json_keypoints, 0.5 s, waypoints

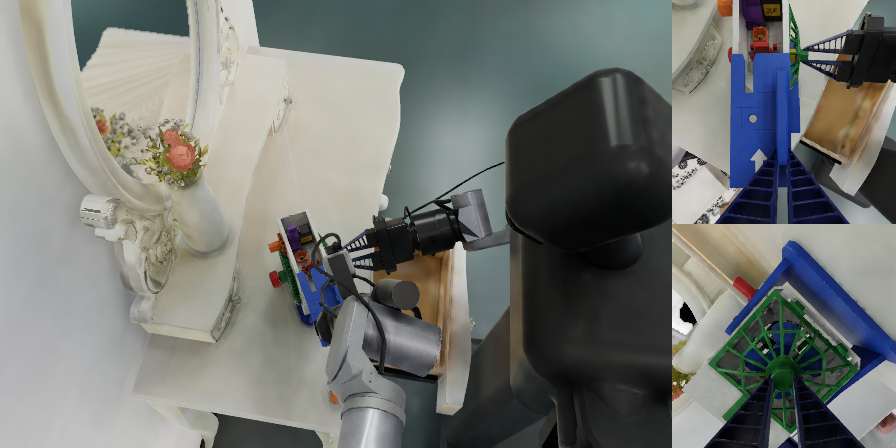R 342 -162 100, 94 29 -20, -34 60 -72, 22. L 310 5 228, 22 -44 -87, -88 -47 1, 10. Camera 280 334 1124, 7 -49 -87, -99 -14 0
{"right": {"points": [229.3, -196.4, 123.2, 348.8, -174.1, 114.6, 334.6, -148.9, 84.6]}, "left": {"points": [283.0, 57.3, 332.1, 296.6, -2.1, 227.7, 323.1, 12.0, 227.4]}}

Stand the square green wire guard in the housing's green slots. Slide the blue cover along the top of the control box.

{"right": {"points": [229.3, -196.4, 123.0, 345.1, -167.6, 106.6, 338.3, -155.5, 92.2]}, "left": {"points": [316.3, -4.7, 333.4, 334.6, -62.0, 229.1, 352.2, -52.6, 228.9]}}
